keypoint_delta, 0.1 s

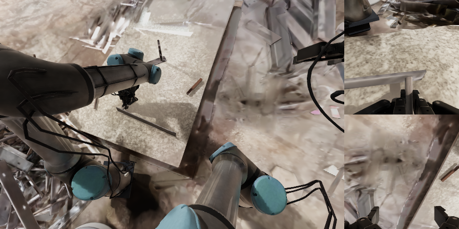R 383 335 290, 5 88 47, -100 1 8, 88. L -310 740 351, -37 74 -56, -83 0 55, 14. Camera 758, -4 93 37, 100 5 0

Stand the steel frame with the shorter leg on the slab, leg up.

L499497499513502494490502509
